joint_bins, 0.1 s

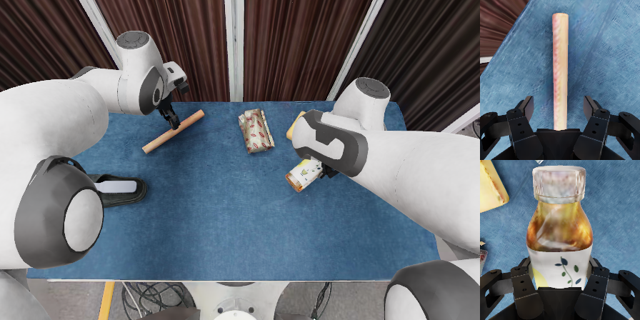R joints 4 18 0 -126 12 138 -2, 526 -199 100, -11 13 -99, -76 -66 0, 58. L joints 6 36 -7 -100 6 135 0, 666 254 90, 0 0 -100, -75 -67 0, 62. Camera 199 -8 883, 39 3 -92, 6 -100 -1

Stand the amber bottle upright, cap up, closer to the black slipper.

139 123 125 122 105 135 155 55 128 128 128 128 128 128 128 187
